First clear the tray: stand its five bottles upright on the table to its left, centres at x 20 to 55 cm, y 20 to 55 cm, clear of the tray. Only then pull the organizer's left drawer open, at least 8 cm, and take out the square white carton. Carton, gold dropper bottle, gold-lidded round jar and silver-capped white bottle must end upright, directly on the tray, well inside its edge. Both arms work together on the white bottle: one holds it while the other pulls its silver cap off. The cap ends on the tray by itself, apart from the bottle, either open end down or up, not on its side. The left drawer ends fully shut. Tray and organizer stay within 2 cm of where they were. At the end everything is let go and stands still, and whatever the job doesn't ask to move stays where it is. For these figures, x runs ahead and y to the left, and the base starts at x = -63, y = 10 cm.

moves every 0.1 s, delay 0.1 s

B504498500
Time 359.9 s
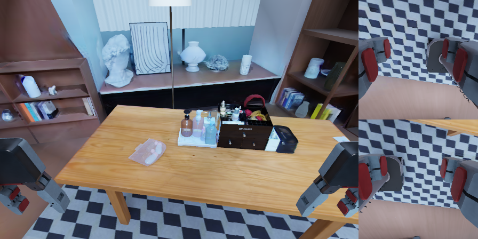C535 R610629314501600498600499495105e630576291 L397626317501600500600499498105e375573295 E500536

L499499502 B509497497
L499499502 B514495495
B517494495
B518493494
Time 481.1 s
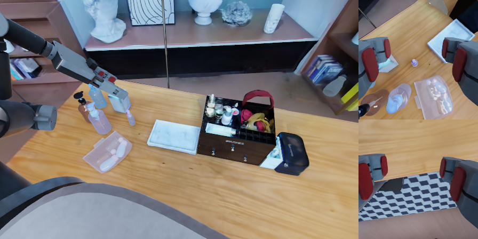C552 R631627255500600498587499451106e638573225 L430626395548582532554501416106e379589326 E527552

B504496480
B504496480
B504496480
B504495480
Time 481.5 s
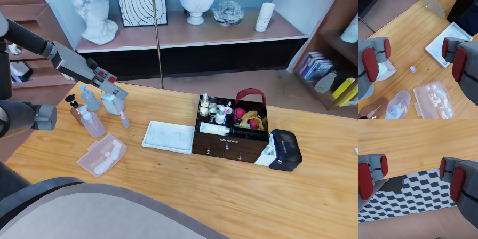C552 R631627255500600498587499451105e638573226 L429626394548582532555501416106e378588325 E527552

B504495479
B504495479
B504495479
B504496479
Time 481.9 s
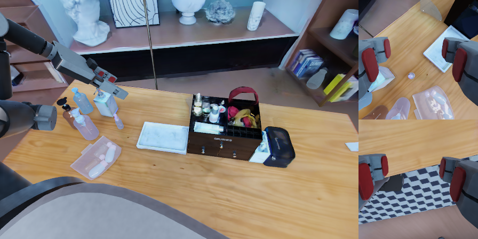C552 R636628256500600498588499452105e643575226 L433627394547582533555501417106e383590324 E527552

B504496479
B504496480
B504495480
B504495480
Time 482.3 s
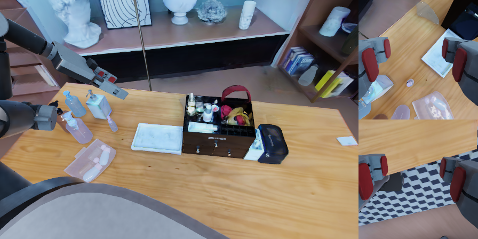C551 R636625254500600498587499451106e643571225 L434624394548582532555501416106e383587324 E527552

B504495480
B504496479
B504496479
B504496479
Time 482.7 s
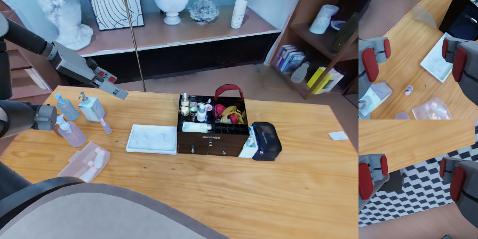C552 R635626254500600498587499451105e642572225 L433625394548582532554501416106e382587325 E527552

B504495479
B504495479
B504495480
B504496480
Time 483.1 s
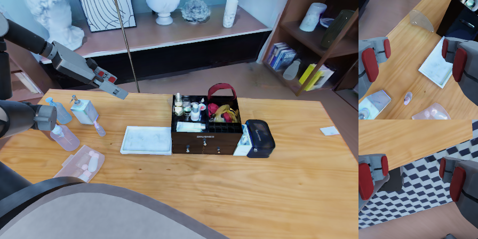C552 R639624257500600498587499451105e646570228 L437623397548582532555501416106e386585327 E527552

B504496479
B504496479
B503497485
B502498491
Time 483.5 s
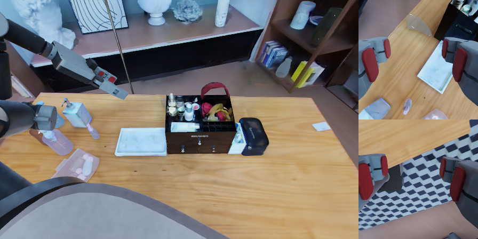C552 R634627256500600498587499451105e641573227 L432626395548582532555501416106e380588325 E527552

B502499495
hold
hold
hold
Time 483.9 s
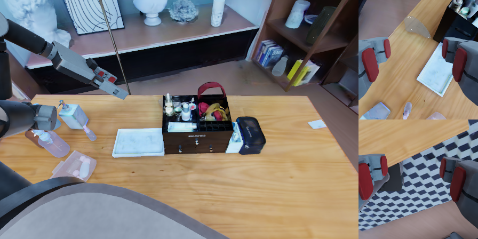C552 R634627256500600498587499451105e641573227 L431626395547582533555501416106e380588325 E527552

hold
hold
hold
hold
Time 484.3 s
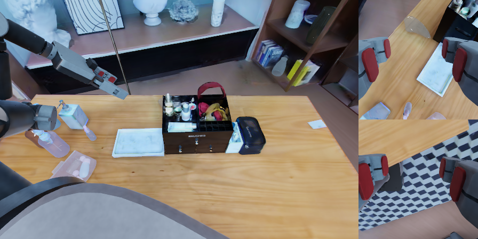C552 R634627256500600498587499451104e641573227 L431626395547582533555501416106e380588325 E527552

hold
hold
hold
hold
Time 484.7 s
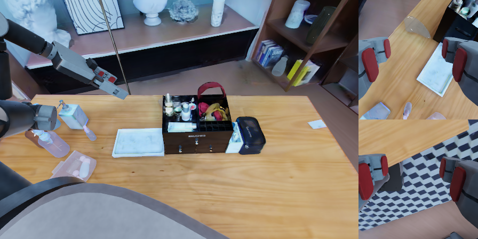C552 R634627256500600498587499451105e641573227 L431626395547582533555501416106e380588325 E527552

hold
hold
hold
hold
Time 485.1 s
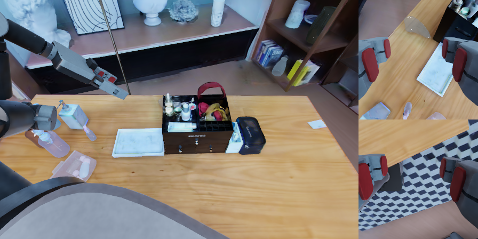C552 R634627256500600498587499451105e641573227 L431626395547582533555501416106e380588325 E527552

hold
hold
hold
hold
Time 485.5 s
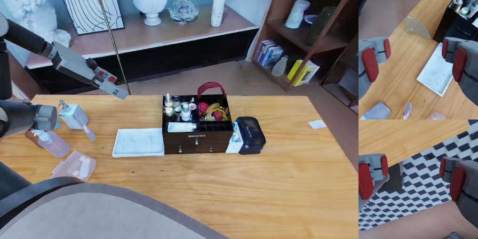C552 R634627256500600498587499451104e641573227 L431626395547582533555501416106e380588325 E527552

hold
hold
hold
hold
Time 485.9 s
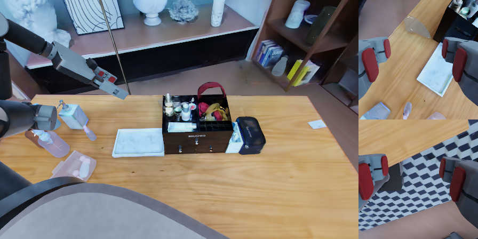C552 R634627256500600498587499451105e641573227 L431626395547582533555501416106e380588325 E527552

hold
hold
hold
hold
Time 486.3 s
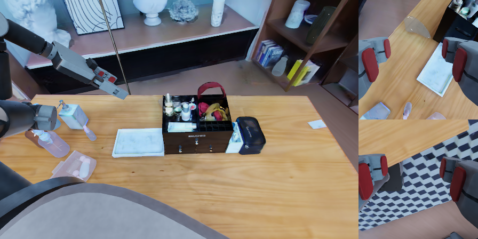C552 R634627256500600498587499451106e641573227 L431626395547582533555501416106e380588325 E527552

hold
hold
hold
hold
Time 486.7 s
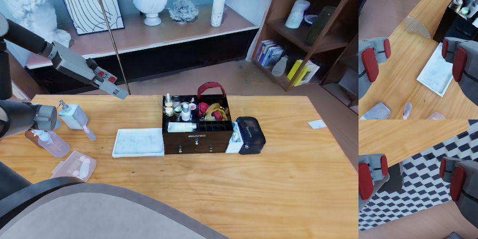C552 R634627256500600498587499451105e641573227 L431626395547582533555501416106e380588325 E527552

hold
hold
L504502499498499500500e503500502
L515507497495498500500e511501506
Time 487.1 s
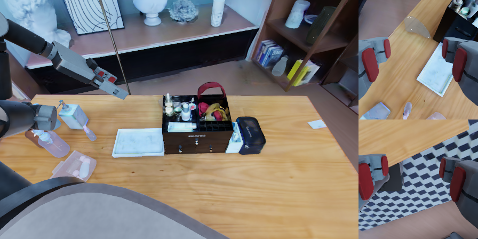C552 R634627256500600498587499451105e641573227 L431626395547582532555501417106e381589326 E527552

L529512495493498500500e521502511
L542515492491498501500e531501515
L551513491490498502500e539498518
L558507490492499504500e546493519
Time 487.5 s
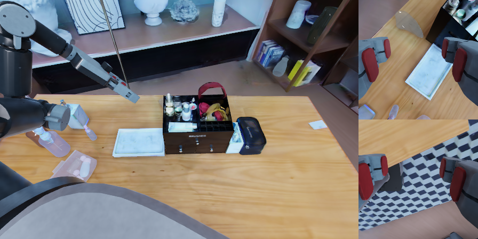C552 R634627256500600498587499451106e641573227 L445632392545586524559492419106e391588331 E527552

L559498493496499506500e549488518
L558490495499499507500e550484515
L552484496502498507500e547481511
L543479498505498506500e540482507
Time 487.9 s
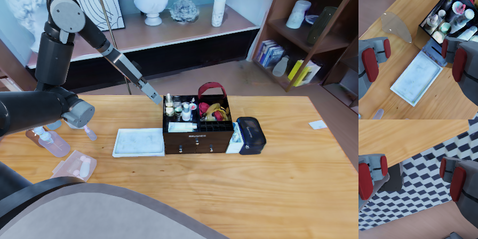C552 R634627256500600498587498451105e641573227 L469630390536591521563493422106e411583338 E527552

L533481499505500504500e531485504
L521487500503500502500e518490501
L507495501e506496501
hold
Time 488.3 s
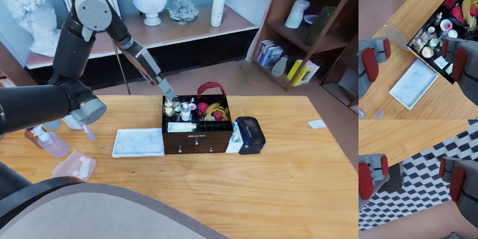C552 R634627256500600498587498451104e641573227 L480624390530592526564501423106e422578339 E527552

hold
hold
hold
hold
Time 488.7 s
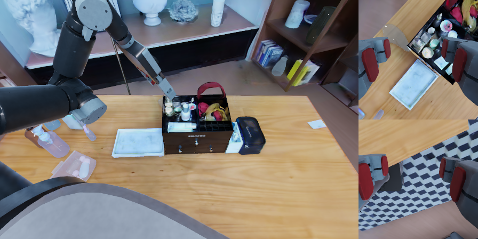C552 R634627256500600498587498451105e641573227 L480624390530592526564501423106e423577339 E527552

hold
hold
hold
hold
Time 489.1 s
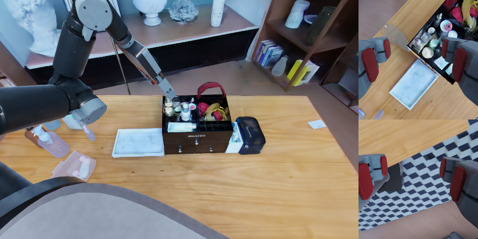C552 R634627256500600498587498451105e641573227 L480624390530592526564501423106e423577339 E527552

hold
hold
hold
hold
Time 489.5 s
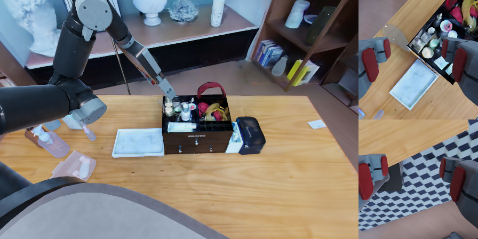C552 R634627256500600498587498451104e641573227 L480624390530592526564501423106e423577339 E527552

hold
hold
hold
hold
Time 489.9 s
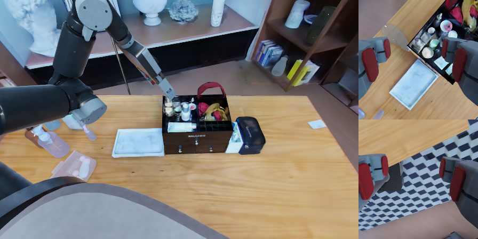C552 R634627256500600498587498451105e641573227 L480624390530592526564501423106e423577339 E527552

hold
hold
L501502500501500500460
L503504501501500500460
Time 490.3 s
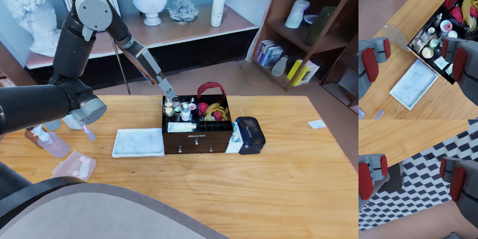C552 R634627256500600498587498451106e641573227 L480624390530591527564501423088e423578339 E527552

L503506501500500500473
L503506501500500500478
L503505501500500500507
L503506501
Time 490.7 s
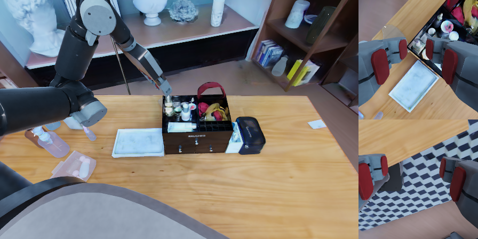C552 R634627256500600498587498451105e641573227 L482626390530591527564502423042e423579339 E527552

L503506501
L503505500
L503507501
L503509503
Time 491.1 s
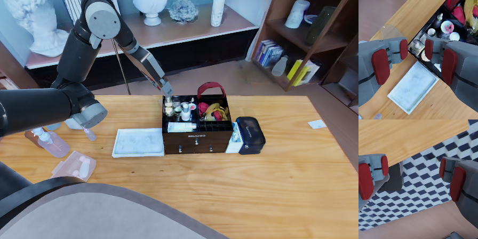C552 R634627256500600498587498451105e641573227 L483628391530591527565501424039e423580338 E527552

L502510503
L502510502
L503509502
L503509502
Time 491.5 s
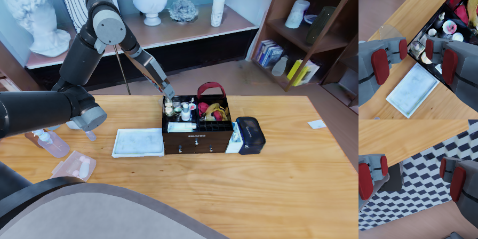C552 R634627256500600498587498451105e641573227 L485632392530591527565501424042e423582338 E527552

L502510502
L502510503
L501506502500500500486
L500503500500500500487
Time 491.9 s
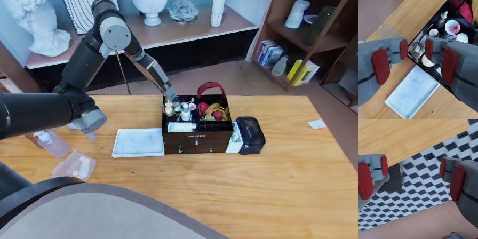C552 R634627256500600498587498451105e641573227 L486636393530591527565501424033e423584337 E527552

L500502500500500500493
L501501500500500500493
L500501500500500500496
L500501500500500500494
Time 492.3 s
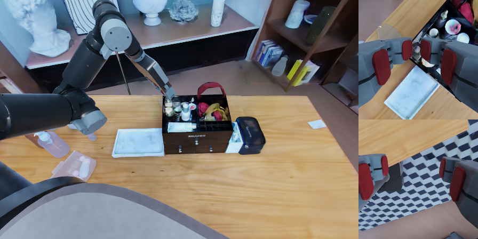C552 R634627256500600498587498451105e641573227 L486636393530591527565501424015e423584337 E527552

L500501500500500500505
hold
L500494500
L500488500
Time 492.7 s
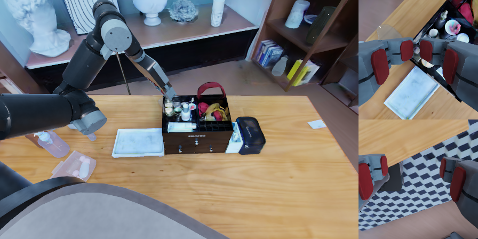C552 R634627256500600498587498451106e641573227 L486636393530591527565501424011e423583337 E527552

L500476501
L500467500
L501463501
L501463501
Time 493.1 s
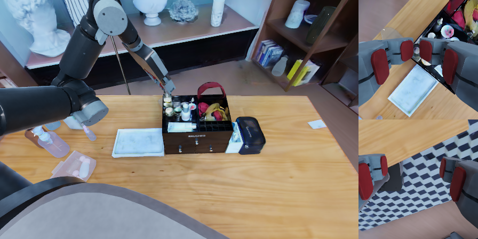C552 R634627256500600498587498451105e641573227 L486626393530591527564502423011e425576339 E527552

L491467497
L480469493
L477470492
L477471493
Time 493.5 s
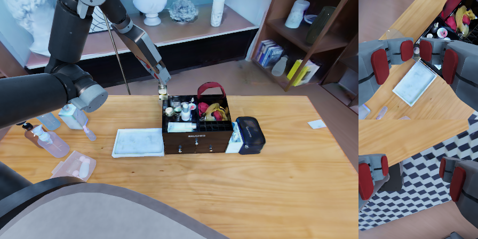C552 R634627256500600498587498451104e641573227 L480612391530592527564502423011e425567342 E527552

L476472493
L476471492
L487483496
L498495500
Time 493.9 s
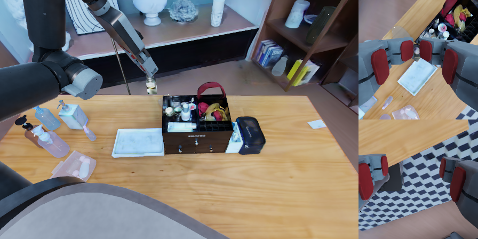C552 R634627256500600498587498451105e641573227 L470600388530591527564502423011e422560343 E527552

hold
hold
hold
hold
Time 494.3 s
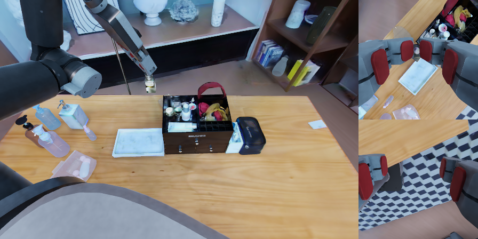C552 R634627256500600498587498451105e641573227 L470599388530591527564502423011e422560343 E527552

hold
hold
hold
hold
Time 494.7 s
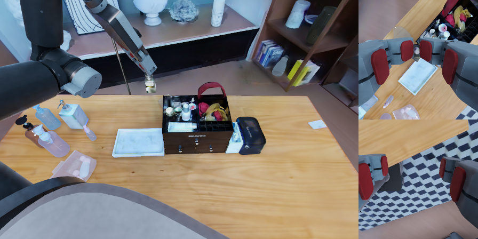C552 R634627256500600498587498451104e641573227 L470599388530591527564502423011e422560343 E527552

hold
hold
hold
hold
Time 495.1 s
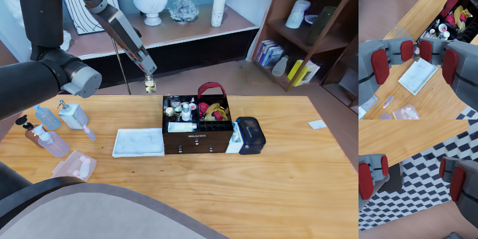C552 R634627256500600498587498451105e641573227 L470599388530591527564502423011e422560343 E527552

hold
hold
hold
hold
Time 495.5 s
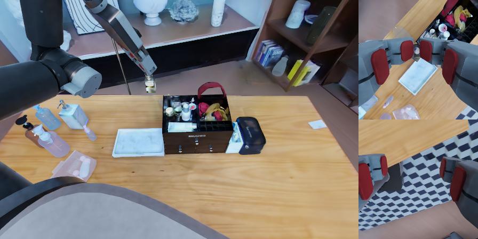C552 R634627256500600498587498451105e641573227 L470599388530591527564502423011e422560343 E527552

hold
hold
hold
hold
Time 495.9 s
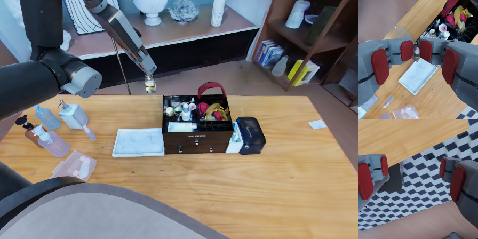C552 R634627256500600498587498451105e641573227 L470599388530591527564502423011e422560343 E527552

hold
hold
hold
hold
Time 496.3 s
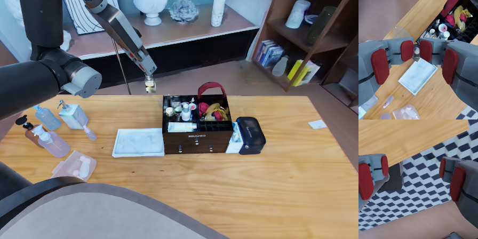C552 R634627256500600498587498451105e641573227 L470599388530591527564502423011e422560343 E527552

hold
hold
hold
hold
